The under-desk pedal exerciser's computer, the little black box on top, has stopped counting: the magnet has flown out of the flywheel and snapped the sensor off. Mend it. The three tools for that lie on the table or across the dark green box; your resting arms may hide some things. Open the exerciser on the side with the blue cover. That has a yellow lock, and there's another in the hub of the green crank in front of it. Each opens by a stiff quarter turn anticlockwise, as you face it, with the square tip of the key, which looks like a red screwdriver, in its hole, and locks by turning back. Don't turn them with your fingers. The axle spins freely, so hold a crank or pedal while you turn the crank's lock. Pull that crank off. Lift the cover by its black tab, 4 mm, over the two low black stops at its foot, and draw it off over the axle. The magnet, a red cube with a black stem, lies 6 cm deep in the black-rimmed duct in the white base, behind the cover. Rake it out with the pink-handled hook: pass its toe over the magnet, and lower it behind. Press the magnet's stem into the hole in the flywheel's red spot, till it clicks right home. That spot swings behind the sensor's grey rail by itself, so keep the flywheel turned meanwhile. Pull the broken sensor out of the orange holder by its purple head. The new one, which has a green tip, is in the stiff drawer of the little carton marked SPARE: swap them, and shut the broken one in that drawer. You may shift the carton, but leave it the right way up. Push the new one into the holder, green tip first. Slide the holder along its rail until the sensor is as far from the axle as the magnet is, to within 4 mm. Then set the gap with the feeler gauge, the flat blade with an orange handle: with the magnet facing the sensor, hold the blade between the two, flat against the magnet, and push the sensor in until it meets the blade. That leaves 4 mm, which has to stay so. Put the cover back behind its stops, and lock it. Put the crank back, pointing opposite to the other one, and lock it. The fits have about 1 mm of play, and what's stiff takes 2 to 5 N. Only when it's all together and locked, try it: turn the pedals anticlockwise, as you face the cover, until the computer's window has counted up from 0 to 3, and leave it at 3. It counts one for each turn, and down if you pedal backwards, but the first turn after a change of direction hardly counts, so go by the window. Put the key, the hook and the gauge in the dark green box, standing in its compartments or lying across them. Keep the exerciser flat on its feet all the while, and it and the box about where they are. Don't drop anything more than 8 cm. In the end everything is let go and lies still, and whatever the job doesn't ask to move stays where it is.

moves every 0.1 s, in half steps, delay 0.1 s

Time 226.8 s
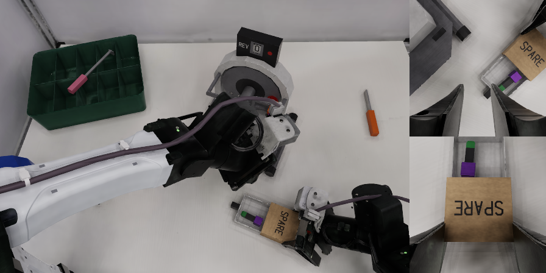C560 R534671290423554534540500592072 L517644313560575526544496410030

L493438533507430499500
L493434533509430496500
L492430532511430492500
L490428531512430491500
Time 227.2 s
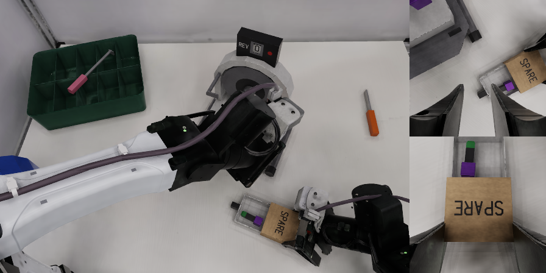C560 R534671290423554534540500592072 L518637314551575542566496425030

L495422543514432487500
L502418556518432485500
L514432578516444488500
L522454589513458493500
